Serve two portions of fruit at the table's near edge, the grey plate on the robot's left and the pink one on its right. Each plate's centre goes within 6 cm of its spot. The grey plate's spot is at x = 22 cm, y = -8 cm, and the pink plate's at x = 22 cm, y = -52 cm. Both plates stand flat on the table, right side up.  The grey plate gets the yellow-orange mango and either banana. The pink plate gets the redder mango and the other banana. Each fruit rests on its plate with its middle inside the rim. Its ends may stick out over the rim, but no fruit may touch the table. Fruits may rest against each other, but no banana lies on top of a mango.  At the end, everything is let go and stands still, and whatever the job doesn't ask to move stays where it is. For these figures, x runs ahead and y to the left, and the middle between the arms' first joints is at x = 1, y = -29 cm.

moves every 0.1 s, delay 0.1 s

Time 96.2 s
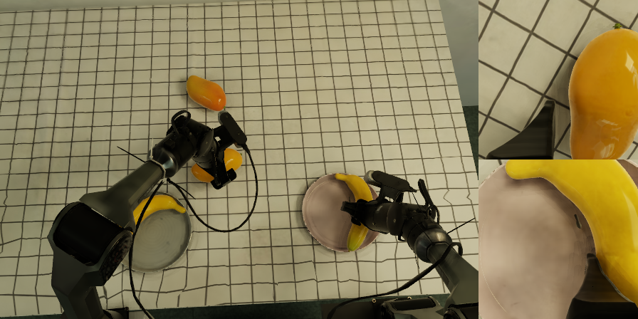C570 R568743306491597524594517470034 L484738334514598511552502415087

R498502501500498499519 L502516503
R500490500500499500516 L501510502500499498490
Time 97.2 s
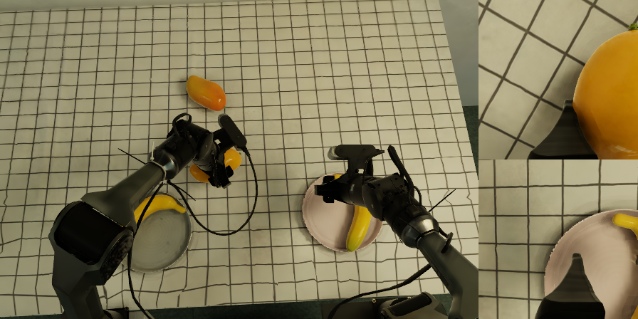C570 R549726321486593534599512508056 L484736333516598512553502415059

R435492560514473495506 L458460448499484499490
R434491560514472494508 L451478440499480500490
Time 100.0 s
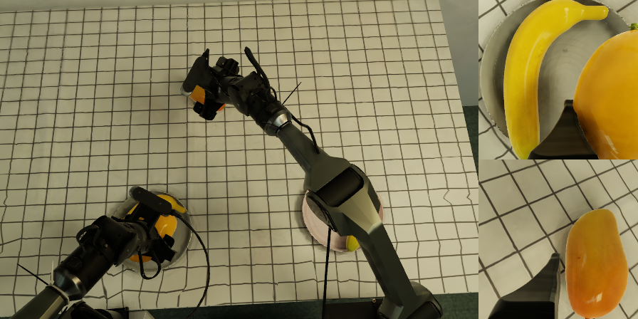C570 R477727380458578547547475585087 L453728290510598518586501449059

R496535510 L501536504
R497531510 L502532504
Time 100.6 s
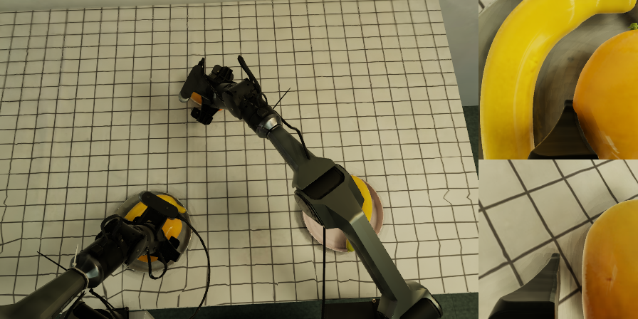C570 R474741383458579545546476586084 L453741292510598518585501448059

R503502504501500500470 L499504499498499500519
R504500504500501500475 L498503499498499500519
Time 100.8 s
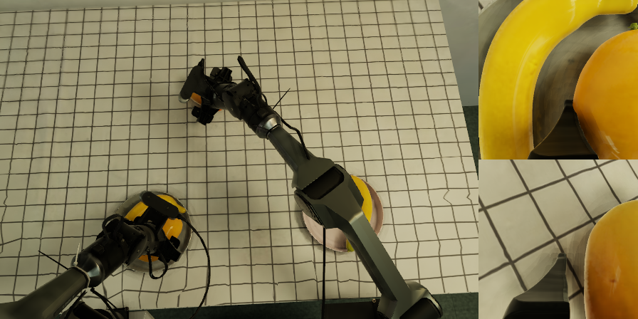C570 R474741383458579545545476586071 L454742292510598518585501448060

R505490503500501500460 L498494498498499501515
R507480501500501500460 L497484497
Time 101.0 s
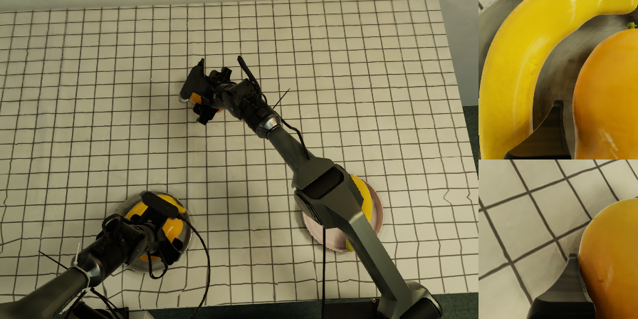C570 R474741383458579544545476586060 L453742292510598518585501448076

R514463491500505501460 L497468495
R521447483501509501460 L496456495
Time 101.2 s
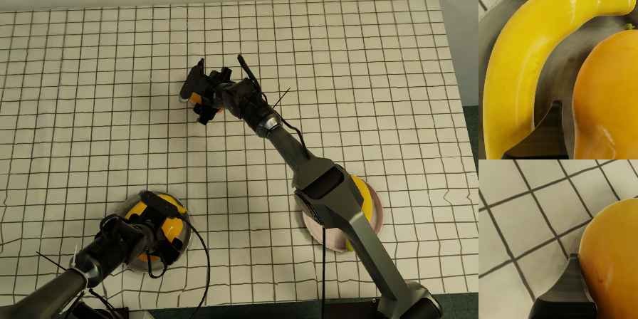C570 R474740382458580543544477586060 L453739292510598518585501448077

R533448469502515502490 L496449495
R540458459503519502490 L497447494
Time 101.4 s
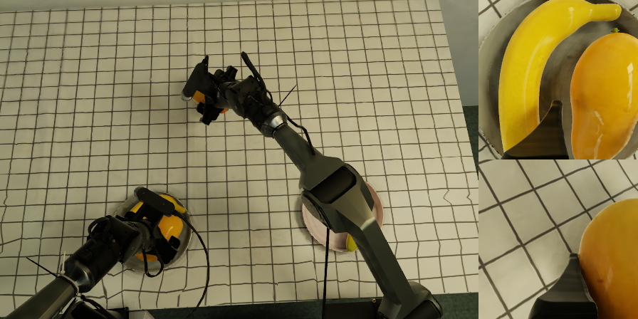C570 R479732378461581544549478584060 L453731292510598518586501448077

R546476450503520502490 L498453495498500500524
R547490445502520502490 L499461494498500500524
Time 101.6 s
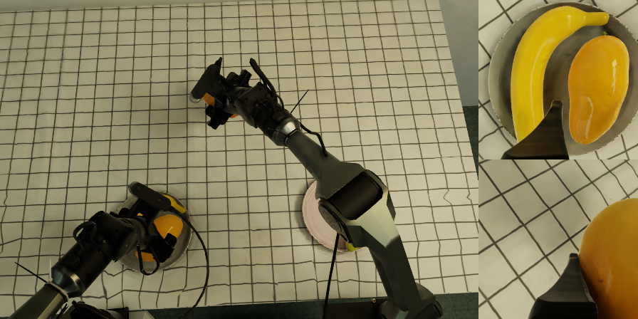C570 R487725371467580549558477578060 L452723292509598518586501448083

R549496444502520502490 L499477495498500500512
R549497444502520502490 L500489495
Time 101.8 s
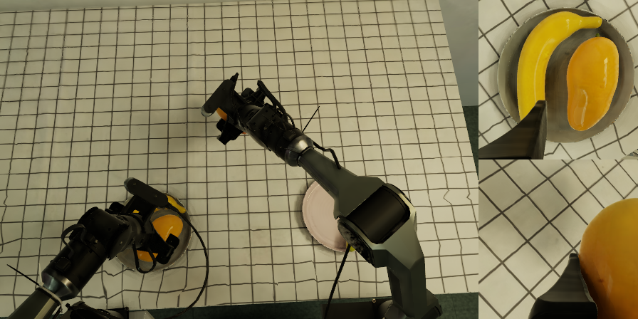C570 R496724361473581553567476570060 L452717291509598518586501449100

R549496444502520502490 L501495496
R548496443502520502490 L501497497
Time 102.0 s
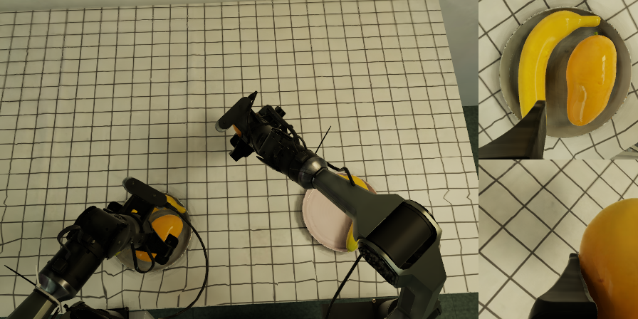C570 R505724351480581556575476562060 L452716291509598517586501449100

R548497443502520502490 L501496498
R551498442501521501490 L501497498
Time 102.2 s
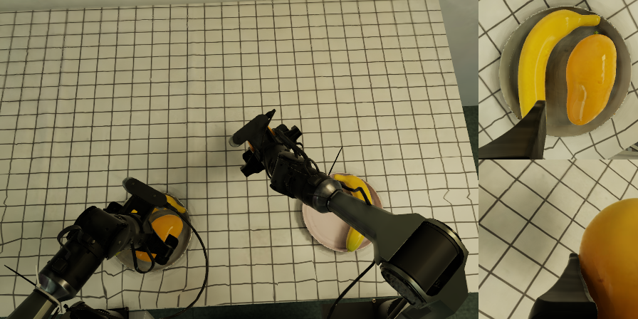C570 R513723342486580558581476553060 L452716291509598517586501449100

R553500441501522500490 L501497498
R554502441501522499490 L501498499
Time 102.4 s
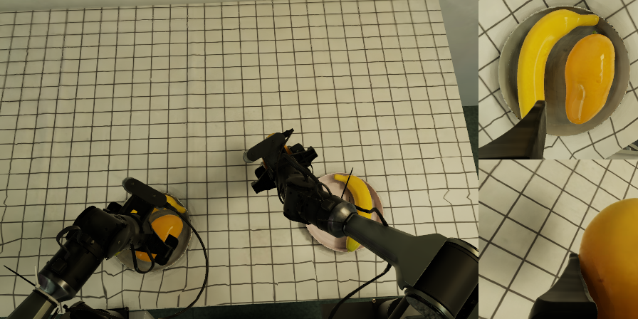C570 R521722332491580560587477544060 L452716291509598517586501449100

R555506441501522499490
R555508441501521499490
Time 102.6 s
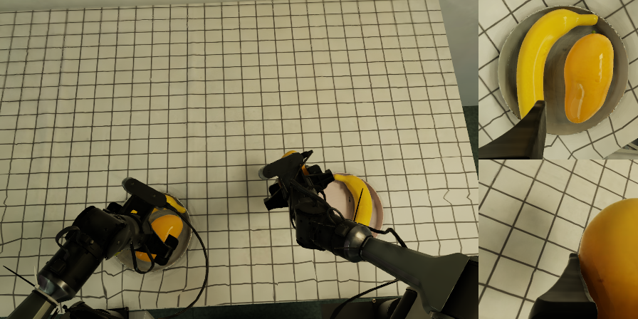C570 R529722321498580560592477533060 L452715290509598516586500449100

R548509451501518499490
R540508461501516499490
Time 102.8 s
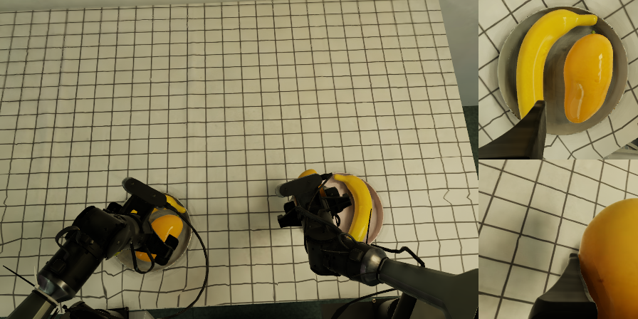C570 R538723311505580560594477523060 L452715290509598516586500449100

R526506477501511499490
R516503490501506499490
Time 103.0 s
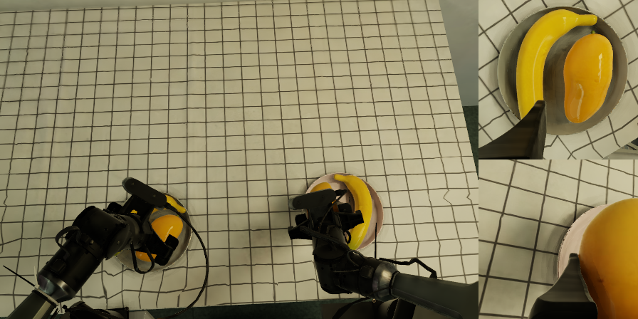C570 R543724306509579560596477516060 L452715290509598516586500449100

R509501497501503498490
R507501499
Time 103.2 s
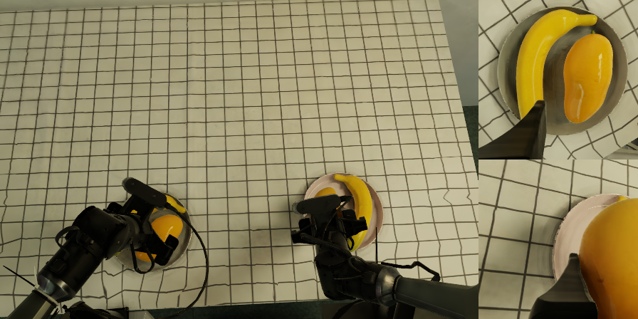C570 R544725304510579560596477514060 L452715290509598516586500449100

R508501500
R507501500
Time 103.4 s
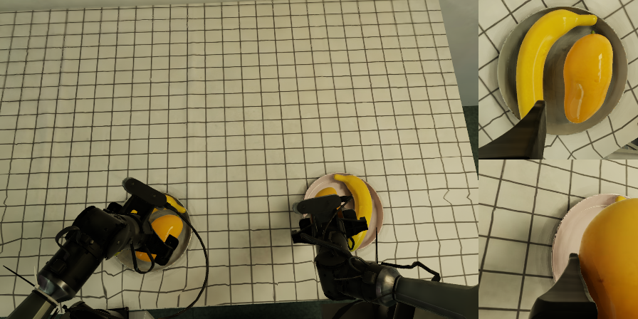C570 R545725304511579560596477513060 L452715290509598516586500449100

R506501500
R504501500
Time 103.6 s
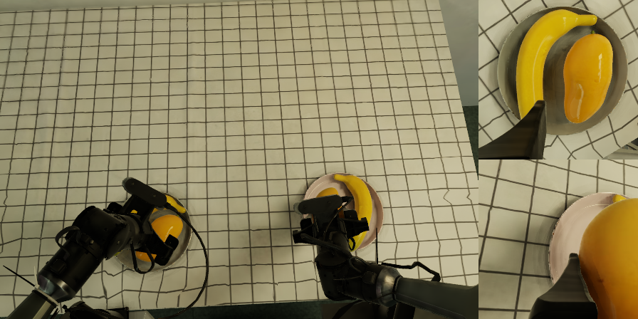C570 R545725304512579560596476512060 L452715290509598516586500449100

R502500500
hold
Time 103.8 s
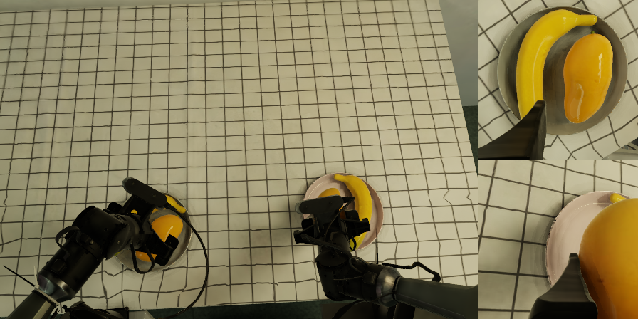C570 R546725304513579560596475511060 L452715290509598516586500449100

hold
hold
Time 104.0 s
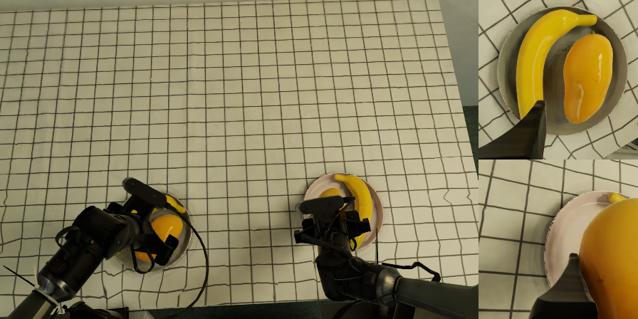C570 R546725304513579560596475511060 L452715290509598516586500449100

hold
R502508505
R504517510499499500490
R504528512
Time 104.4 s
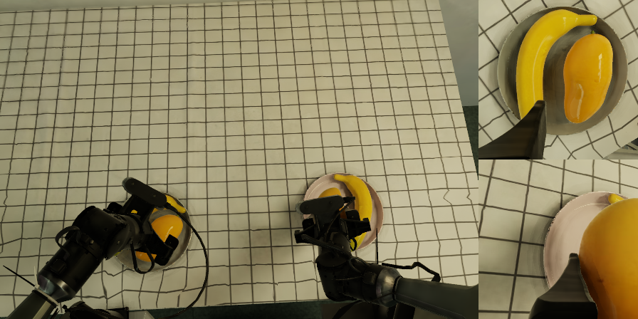C570 R547726304513578561596475512060 L452715290509598516586500449100

R504535513
R503534511
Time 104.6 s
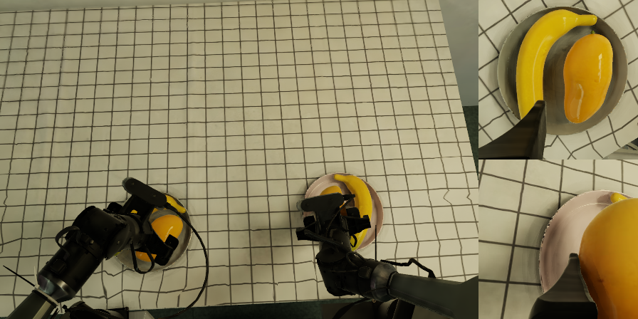C570 R548730307514578560596474512060 L452715290509598516586500449100

R503531509
R502523507
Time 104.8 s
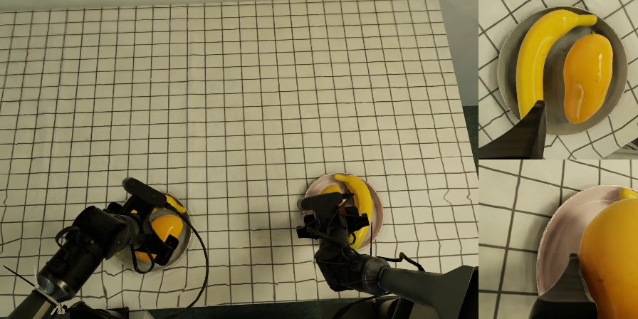C570 R549736308514578560596474513060 L452715290509598516586500449100

R501518505
R500511502
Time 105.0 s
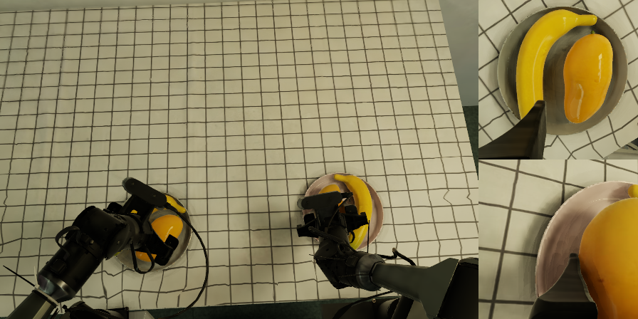C570 R549739310513578561596474513060 L452715290509598516586500449100

R500508500
R501505499498500501518
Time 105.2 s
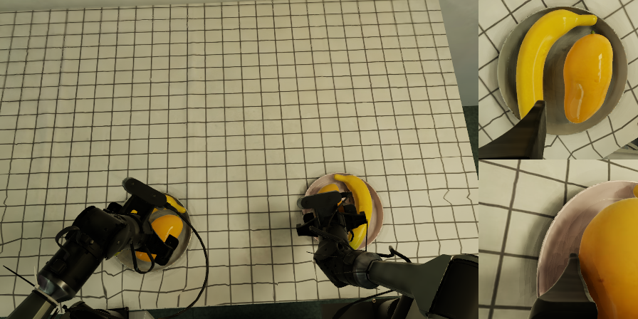C570 R549740310512578561596475513060 L452715290509598516586500449100

R502504499498500500518
R499495496498500500515
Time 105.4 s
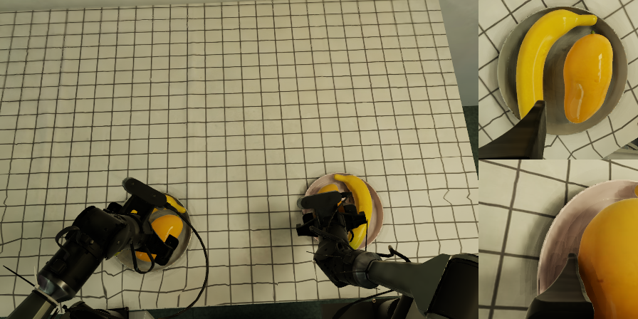C570 R549740310512578561596475513068 L452715290509598516586500449100

R497486493
R493471490
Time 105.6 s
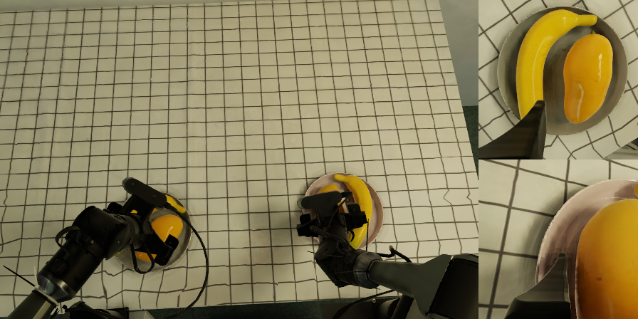C570 R549740310512579560596475514076 L452715290509598516586500449100

R490459488
R491451489
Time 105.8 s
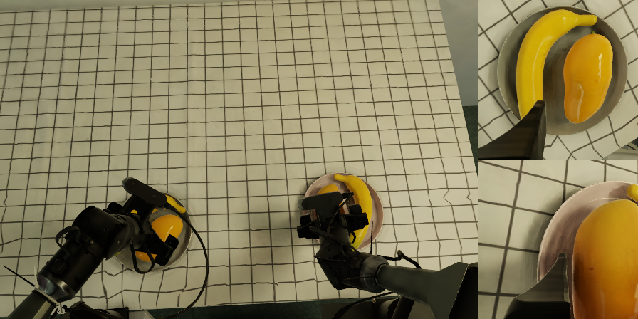C570 R548735308512579560596475514077 L452715290509598516586500449100

R494447490
R497454493499501500524
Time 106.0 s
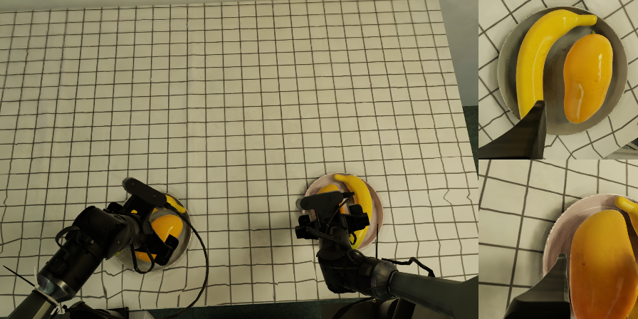C570 R547727307512579560596476513077 L452715290509598516586500449100

R499462494498500500524
R499478496498500500512
